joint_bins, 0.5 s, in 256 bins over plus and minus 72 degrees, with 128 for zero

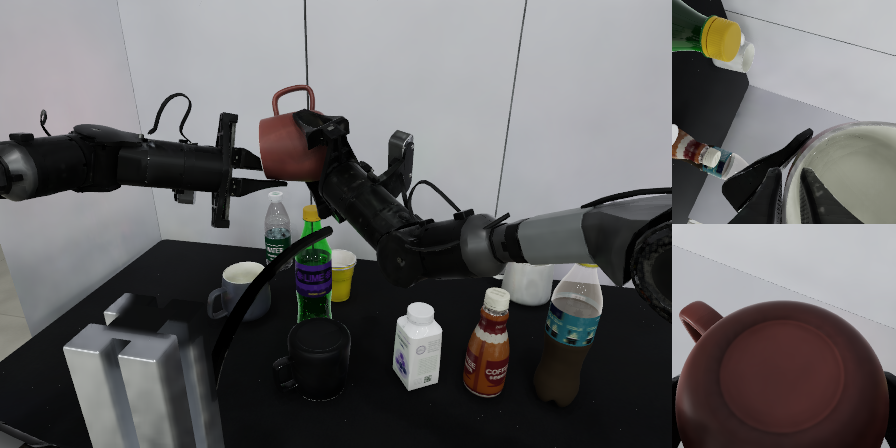R joints 53 94 -62 3 -46 69, 324 68 361, 63 70 32, 43 2 -90, 94. L joints -10 66 -57 -76 43 -21, 312 113 324, 59 -77 -24, 35 -2 93, 9. Camera -242 -90 512, 89 19 -41, 21 -98 0

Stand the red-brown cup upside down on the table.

128 128 128 128 128 128 134 128 128 128 129 128 127 127
